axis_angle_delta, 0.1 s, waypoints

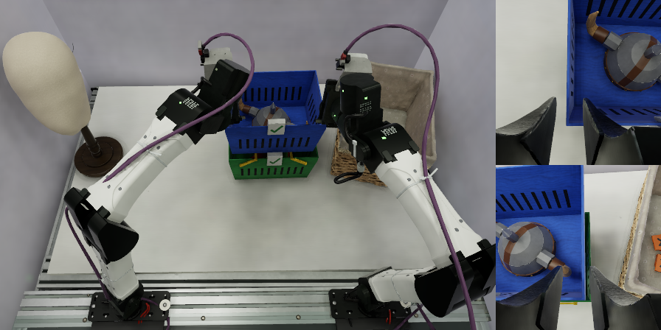R 390 -192 325, 92 7 -39, 3 -99 -10, 26. L 386 56 317, 83 -1 -56, 3 -100 6, 25. Camera -162 3 941, 53 0 -85, -1 -100 0

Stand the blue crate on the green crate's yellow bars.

done
